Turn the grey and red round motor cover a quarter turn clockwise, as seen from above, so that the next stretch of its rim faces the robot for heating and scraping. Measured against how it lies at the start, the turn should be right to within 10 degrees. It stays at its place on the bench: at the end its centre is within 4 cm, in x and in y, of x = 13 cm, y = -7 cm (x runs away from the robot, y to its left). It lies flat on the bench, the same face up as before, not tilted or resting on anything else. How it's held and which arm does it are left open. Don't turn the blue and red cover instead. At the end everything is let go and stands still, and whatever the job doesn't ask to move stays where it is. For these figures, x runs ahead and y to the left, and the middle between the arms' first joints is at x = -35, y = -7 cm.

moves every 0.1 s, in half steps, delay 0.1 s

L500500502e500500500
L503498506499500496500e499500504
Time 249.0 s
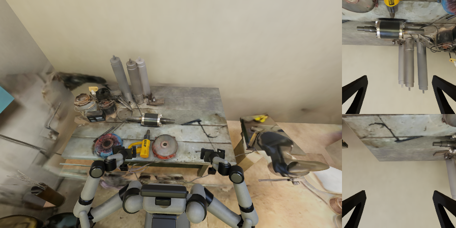C551 R561713348506562579400501507089e591726252 L434712354502561579400502502090e394727260

L507498513500500490500e496502509
L510496520499500484500e495502515
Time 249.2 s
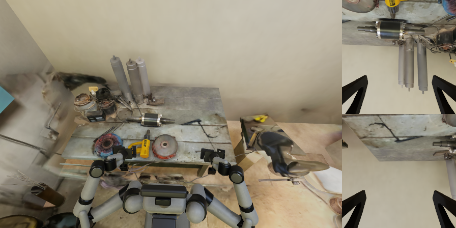C551 R561713348506562579400501507089e591726252 L434713354504562579400504502090e394727260

L513492526498500478500e494502520
L516492530497500474500e492502524
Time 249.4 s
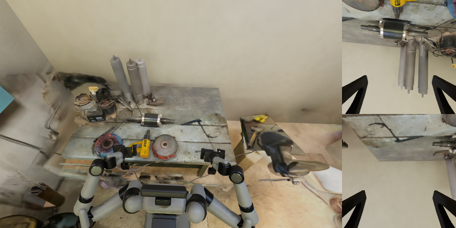C551 R561713348506562579400501507089e591726252 L435713356508562578401511501090e394727262

L521490533496500470500e493502526
L524486538495500466500e492502530
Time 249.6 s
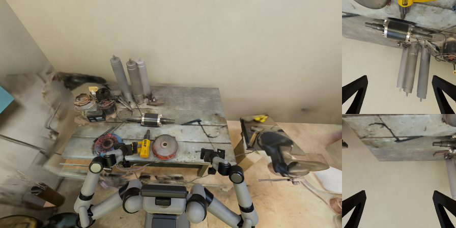C551 R561713348506562579400501507089e591726252 L436713360514563577402521500090e393727264

L524486542495500462500e490500533
L527484544492500461500e490500534
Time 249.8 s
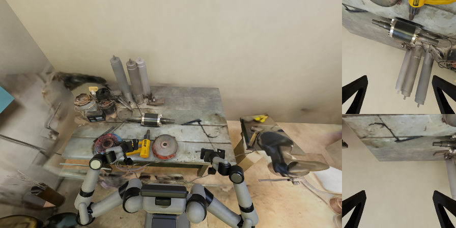C551 R561713348506562579400501507089e591726252 L439713364522562575406534499090e392728267

L528484548490498459500e491500538
L528482550490496457500e492498540
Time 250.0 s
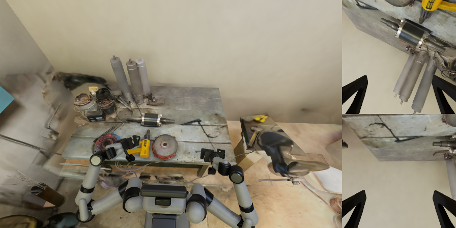C551 R561713348506562579400501507089e591726252 L441712368531562572412548496090e391728270

L528482552490496457500e492496540
L528486552486496458500e492494542
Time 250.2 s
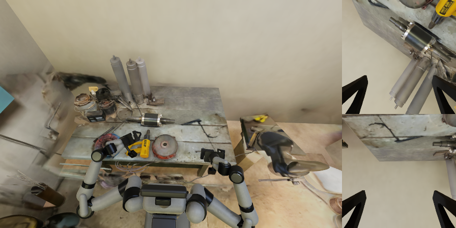C551 R561713348506562579400501507089e591726252 L444711373539560570421561492090e391728274

L531490553484494458500e492492544
L531490553482494459500e494490544
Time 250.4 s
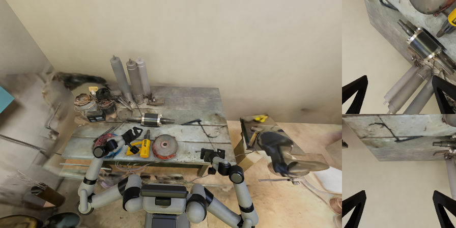C551 R561713348506562579400501507089e591726252 L447712379547557567432572486090e390728278

L533496553480492461500e494488544
L532498551479492465500e496486542
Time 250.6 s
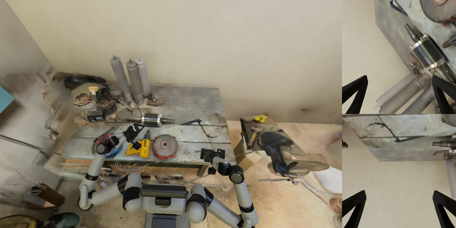C551 R561713348506562579400501507089e591726252 L450712384554555564445580478090e389727282

L533504546477492468500e496484542
L535510542476490470500e497484539
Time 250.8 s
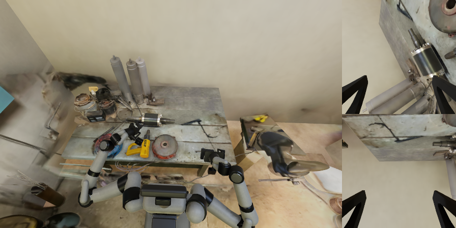C551 R561713348506562579400501507089e591726252 L453714389559553561456584469090e389727286

L532516541474488472500e499482537
L535522534473490477500e499480535
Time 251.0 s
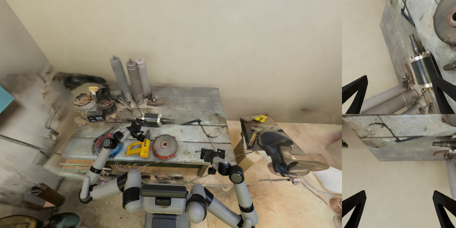C551 R561713348506562579400501507089e591726252 L456717394563552558468585458090e389726290

L534526528474490481500e501480535
L533528522475490485500e500480531
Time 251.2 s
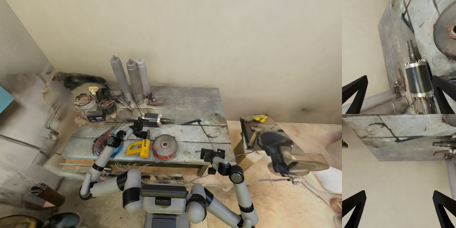C551 R561713348506562579400501507089e591726252 L460721397565553554477582448090e389724293

L532532516475490487500e501480528
L529534513476490490500e501478524
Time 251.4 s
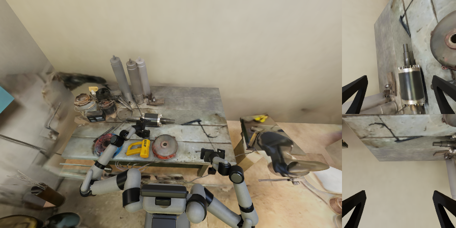C551 R561713348506562579400501507089e591726252 L463725398567555551484577438090e389723296

L526534507476490492500e502478522
L521532504479490496500e502480520
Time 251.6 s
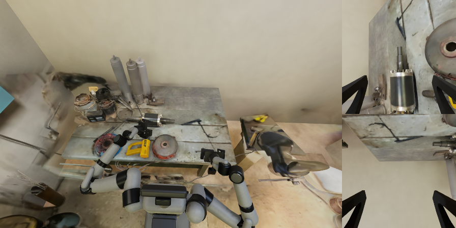C551 R561713348506562579400501507089e591726252 L466730399567557547489571430090e389721298

L518530500481492498500e501482516
L516528497484494499500e501484514
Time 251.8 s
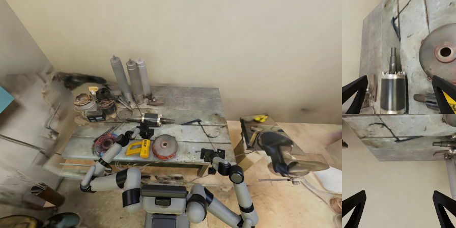C551 R561713348506562579400501507089e591726252 L469734399567560545493565424090e390720300

L512522498488494500500e500484512
L508518498490494500500e502486508
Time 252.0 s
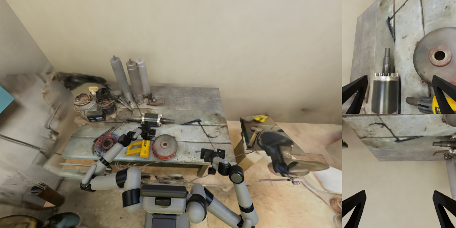C551 R561713348506562579400501507089e591726252 L471738398566562542495560420090e390719301

L504512499492496502500e501490506
L500504502e501492504
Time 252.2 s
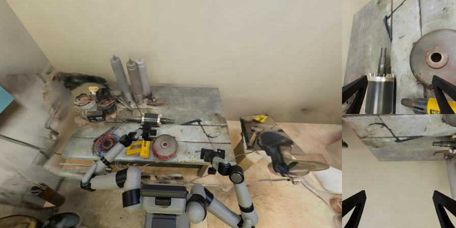C551 R561713348506562579400501507089e591726252 L472740398566563540496557418090e390718302

L496498503e500494502
L496498503
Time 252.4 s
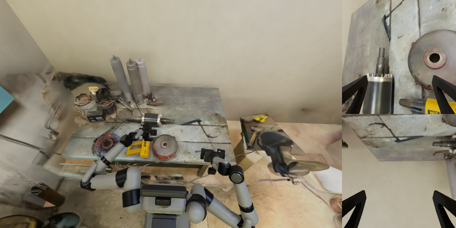C551 R561713348506562579400501507089e591726252 L472741397566564540496556417090e390717302

L496498503
L496496503
L496498503
L496498503
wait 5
L508526500492496512460
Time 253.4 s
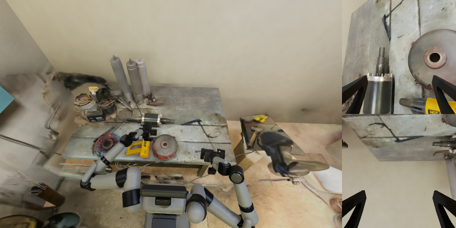C551 R561713348506562579400501507089e591726252 L472740398566564540496556417090e390717303

L518552499482492522460
L533560490476494523460
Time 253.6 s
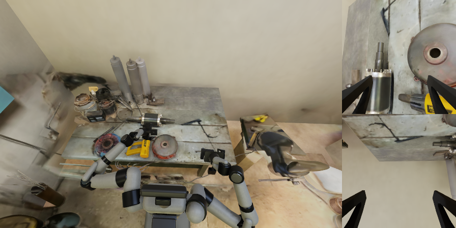C551 R561713348506562579400501507089e591726252 L471745398560570540496552415065e391717304

L532550496478494525460
L530550496478494525467e535494554
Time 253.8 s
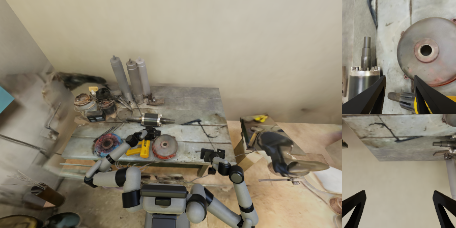C551 R561713348506562579400501507089e591726252 L473752397551578535494544410031e394718308

L534552495478494525482e540490557
L530548498481494526500
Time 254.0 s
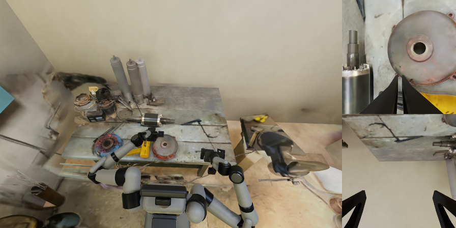C551 R561713348506562579400501507089e591726252 L475759397543586529493535407003e397718314

L534548497480496524506
L538552495478496523506
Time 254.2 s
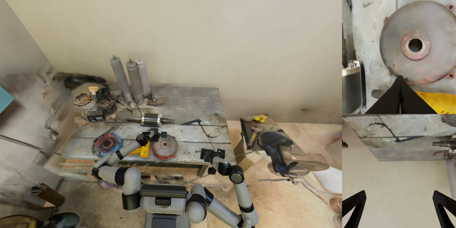C551 R561713348506562579400501507089e591726252 L477764397533591524493528404000e402717319

L538554495476494525505
L529528494486498513500
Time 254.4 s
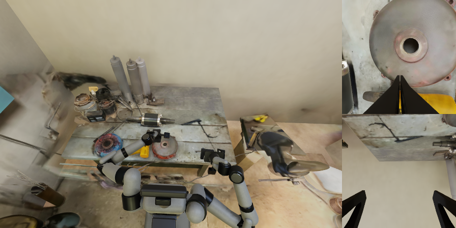C551 R561713348506562579400501507089e591726252 L479771396523596517494519402001e407718324

L529522494488500511505
L522530496487498515505
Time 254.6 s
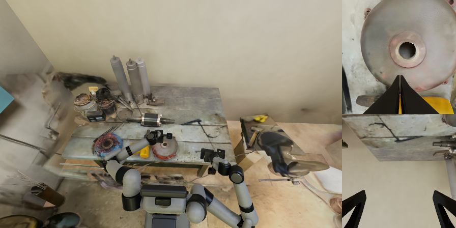C551 R561713348506562579400501507089e591726252 L481774396518597514494515401001e412717328

L529538490485498515500
L525518491491500508500
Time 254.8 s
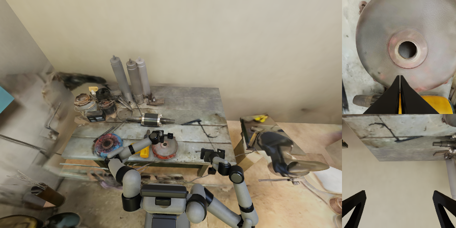C551 R561713348506562579400501507089e591726252 L482777396512599509495510401001e415717331

L517514495491500506500
L515518493491500508500
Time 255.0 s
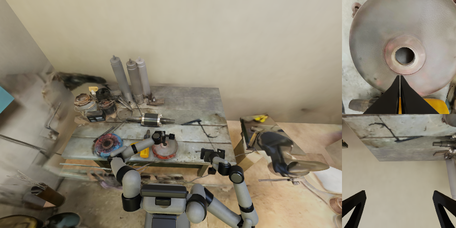C551 R561713348506562579400501507089e591726252 L484779396509599507496507400001e419717333

L516524489489500508500
L520518488491500506500
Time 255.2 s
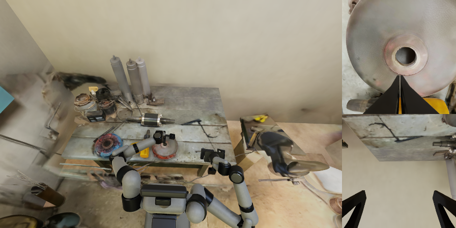C551 R561713348506562579400501507089e591726252 L484781396506600504497505400001e421717334

L515512493493500505500
L515514491493502505500
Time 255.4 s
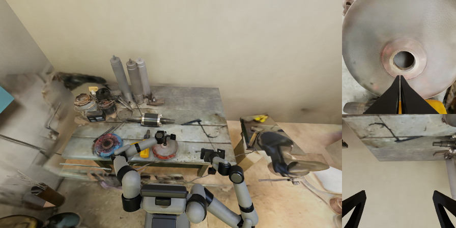C551 R561713348506562579400501507089e591726252 L485783396504600502498502400001e423717335

L515516491493500505500
L513514491493500505500
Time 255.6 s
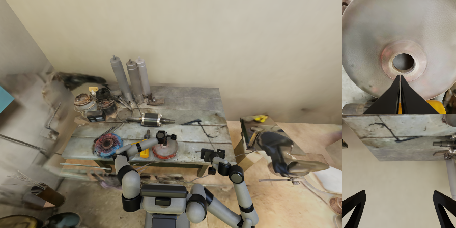C551 R561713348506562579400501507089e591726252 L485784396502600501498501400001e425717336

L513506491e514488509
L511502492e507488505
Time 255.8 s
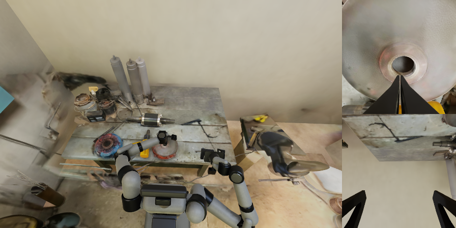C551 R561713348506562579400501507089e591726252 L485785395500600499499499400001e426716337

L509500496
L507502497
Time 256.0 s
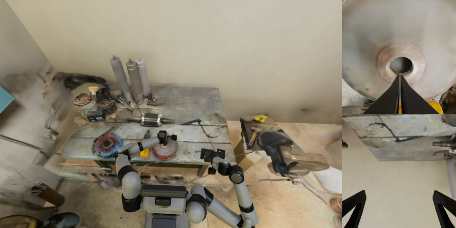C551 R561713348506562579400501507089e591726252 L486785395500600498499498400001e427715338

L507502495
L507502495
L507502497
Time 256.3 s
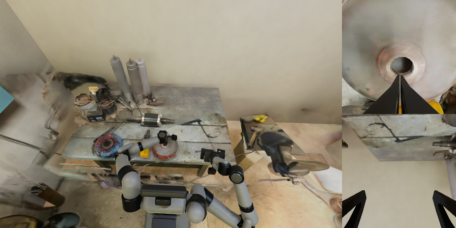C551 R561713348506562579400501507089e591726252 L486785395500600498498498400001e427715338

L506500499
hold
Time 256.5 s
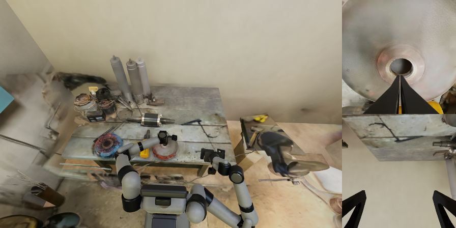C551 R561713348506562579400501507089e591726252 L486785395500600498498498400001e427715338

hold
hold
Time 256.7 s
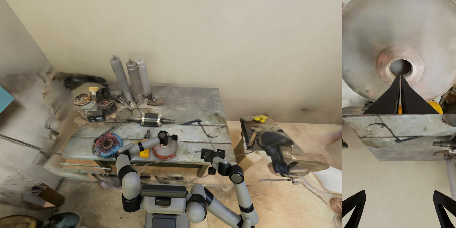C551 R561713348506562579400501507089e591726252 L487785395500600498498498400001e427715338

L502506498
L506510499
L510512498
L510510498
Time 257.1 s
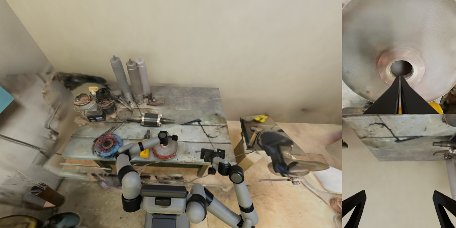C551 R561713348506562579400501507089e591726252 L487786395500600498498498400001e428715338

L506516497
L502520498
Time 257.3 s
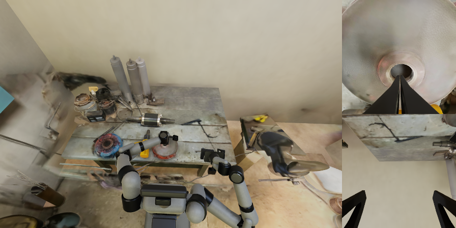C551 R561713348506562579400501507089e591726252 L488786395500600498497498400001e429716338

L500522498
L502520500
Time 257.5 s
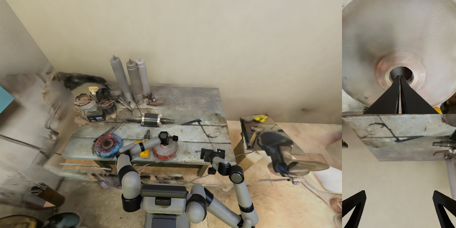C551 R561713348506562579400501507089e591726252 L488788395500600498498498400001e429717338

L502520500500500500508
L502520500500500500508
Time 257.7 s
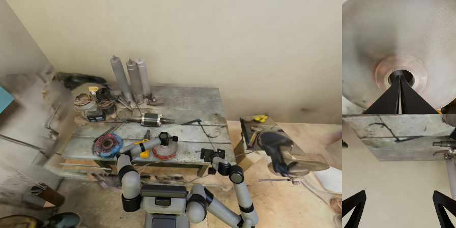C551 R561713348506562579400501507089e591726252 L488790395500600498498498400003e429718338

L502512500500502500508
L500506500500502500505
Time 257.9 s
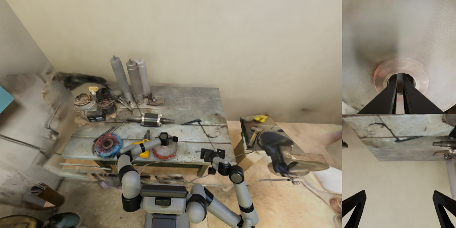C551 R561713348506562579400501507089e591726252 L488791395500600498498498400009e430719338

L500500500502502500506
L500500502502500500506
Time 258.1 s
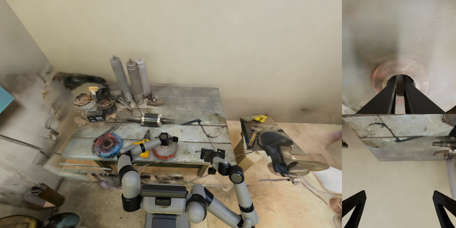C551 R561713348506562579400501507089e591726252 L488792395500600498498498400010e430719338

L500502502502500500509
L501500504502500500507
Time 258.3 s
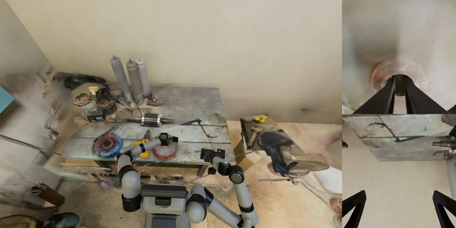C551 R561713348506562579400501507089e591726252 L488792394500600498498498400014e430719338

L501500504502500500512
L501500504500500500511
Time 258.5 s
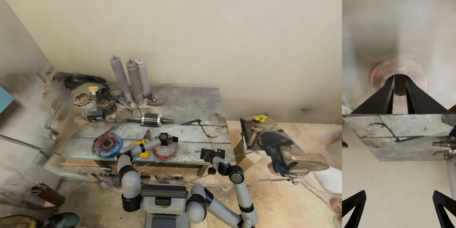C551 R561713348506562579400501507089e591726252 L488792394500600498498498400016e430719338

L503496506500500500526
L505492507500500500526
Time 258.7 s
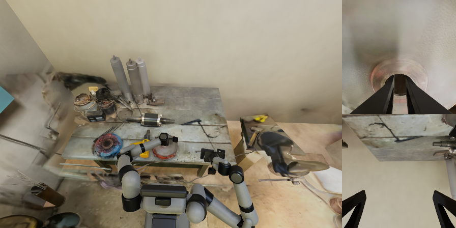C551 R561713348506562579400501507089e591726252 L488792394500600498498498400016e430719338

L510486510502500500525
L512482510502502498525
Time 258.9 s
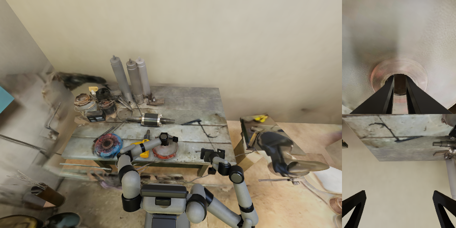C551 R561713348506562579400501507089e591726252 L488792395499600497498497400016e430719338

L514476509502502498525
L514468509502502498525
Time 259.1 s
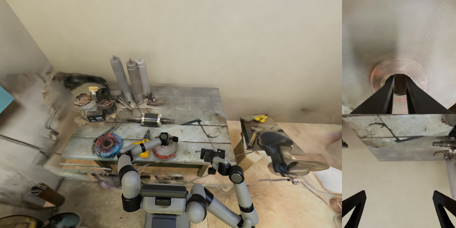C551 R561713348506562579400501507089e591726252 L488792395499600497499497400016e430719338

L511462512502502500525
L511456512502502498525
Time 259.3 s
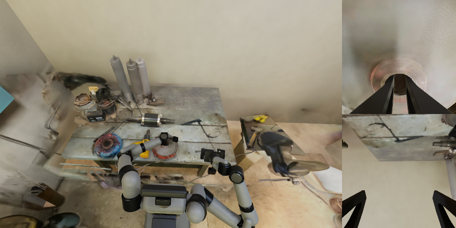C551 R561713348506562579400501507089e591726252 L488792394499600496498496400016e430718338

L513458516506500497525
L512460520507500497525e503476507
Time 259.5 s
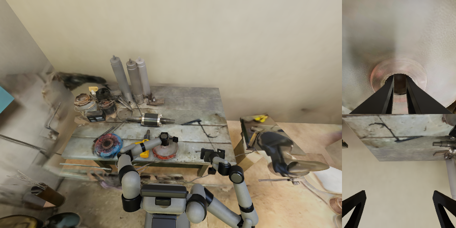C551 R561713348506562579400501507089e591726252 L488791393498600494498494400016e430718338

L514460522507502497525e503476507
L513460526510502498525
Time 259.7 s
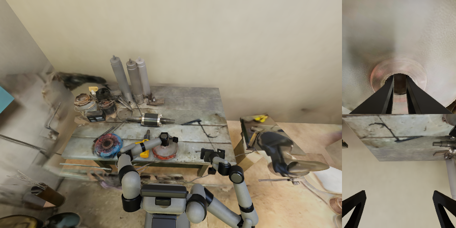C551 R561713348506562579400501507089e591726252 L488791393499600493499493400017e430717338

L511462526510500498524
L512460528510502498524
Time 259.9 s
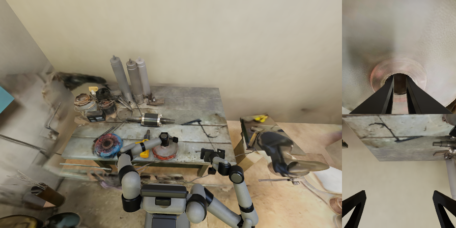C551 R561713348506562579400501507089e591726252 L488791393498600493498493400017e430716339

L513464524507502497523
L512468522507500497523
